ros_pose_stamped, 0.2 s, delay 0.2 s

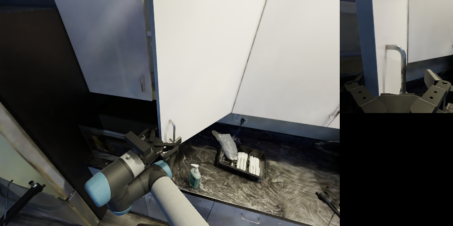R 314 108 585, 78 -62 0, -62 -78 0, 85. Camera -80 84 992, 78 5 -62, 6 -100 0
pose: {position: {x: 0.3139, y: 0.1076, z: 0.5853}, orientation: {x: 0.669, y: -0.235, z: 0.666, w: 0.231}}
gripper: {position: 0.0849}

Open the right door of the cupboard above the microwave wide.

pose: {position: {x: 0.2928, y: 0.0904, z: 0.5832}, orientation: {x: 0.668, y: -0.228, z: 0.669, w: 0.231}}
gripper: {position: 0.0850}
